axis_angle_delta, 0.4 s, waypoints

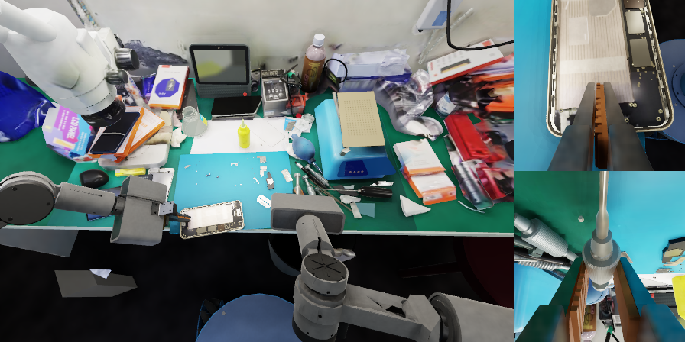R 505 -91 45, 68 -4 -73, 6 100 0, 15. L 443 193 23, 8 -64 -76, -99 -12 1, 0. Camera 280 -1 575, 48 3 -88, 2 -100 -2

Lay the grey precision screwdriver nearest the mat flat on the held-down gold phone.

right position: -2.6 1.9 2.7; rotation: -0.14 -0.08 0.99 17.0; gripper: 0.0
left rotation: 0.77 -0.33 -0.55 0.1
